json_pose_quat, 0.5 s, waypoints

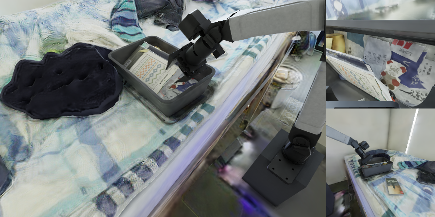R 443 88 141, 53 -2 -85, -85 1 -53, 54. Camera 63 497 612, 47 -45 -76, -69 -73 0
{"arm": {"position": [0.443, 0.088, 0.141], "rotation": [0.187, -0.674, 0.685, -0.202], "gripper": 0.054}}

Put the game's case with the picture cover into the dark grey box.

{"arm": {"position": [0.434, 0.085, 0.117], "rotation": [0.158, -0.676, 0.700, -0.169]}}
